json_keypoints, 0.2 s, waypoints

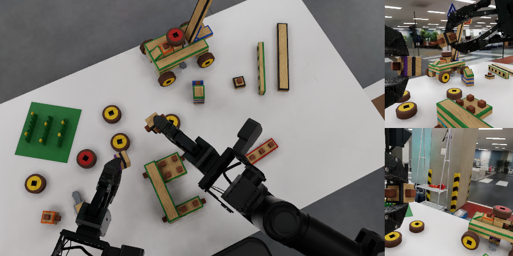R 507 -57 188, 89 36 -28, -21 -23 -95, 31. L 471 68 146, 74 -64 -22, -15 17 -97, 31. Camera 221 -8 1004, 28 -13 -95, -43 -90 0
{"right": {"points": [400.0, -100.5, 221.8, 512.0, -51.3, 212.4, 501.5, -63.2, 163.8]}, "left": {"points": [382.2, 144.6, 172.8, 466.8, 72.2, 121.2, 474.3, 63.6, 170.6]}}

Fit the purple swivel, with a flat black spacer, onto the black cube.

{"right": {"points": [400.2, -100.1, 222.0, 509.0, -54.5, 198.0, 504.9, -59.1, 178.9]}, "left": {"points": [395.5, 122.4, 172.0, 487.4, 46.9, 153.4, 491.4, 49.6, 172.8]}}
